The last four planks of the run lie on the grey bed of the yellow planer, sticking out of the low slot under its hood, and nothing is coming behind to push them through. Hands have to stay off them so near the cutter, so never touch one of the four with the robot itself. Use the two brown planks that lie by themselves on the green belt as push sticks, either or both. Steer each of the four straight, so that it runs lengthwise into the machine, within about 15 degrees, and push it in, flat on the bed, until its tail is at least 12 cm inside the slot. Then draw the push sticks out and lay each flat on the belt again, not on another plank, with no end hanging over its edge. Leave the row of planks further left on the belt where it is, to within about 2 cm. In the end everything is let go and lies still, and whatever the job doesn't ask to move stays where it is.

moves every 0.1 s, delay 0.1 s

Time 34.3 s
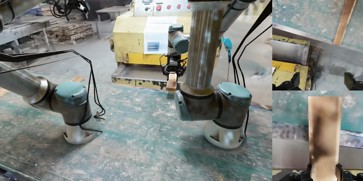C531 R551630484502600507403500524048 L425538490505587549400503505088

R520497382
R534499391498500500490
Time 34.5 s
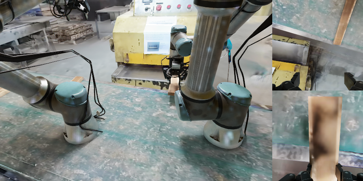C531 R552629469501600506403500523048 L425538490505587549400503505088

R551502414
R565505435
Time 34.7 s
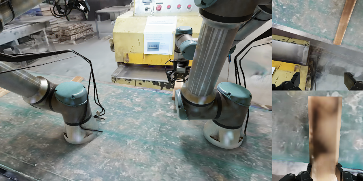C531 R556628456501600505403500523048 L425538490505587549400503505088

R567507456
R565507470
